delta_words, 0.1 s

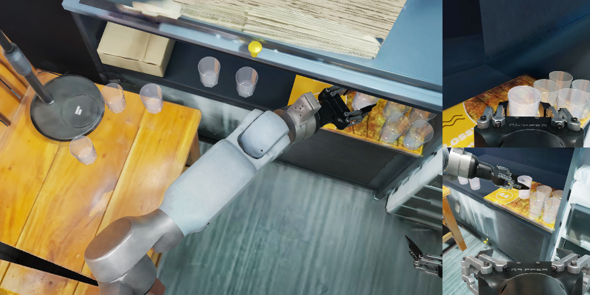R 407 1068 206, -26 60 76, 94 -2 34, 104. L 321 1105 501, 81 37 45, 48 0 -88, 48. Camera 1196, 0 95 33, 100 0 0

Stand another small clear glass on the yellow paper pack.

L right 6 down 7 away 5 tipaway 0 close 18
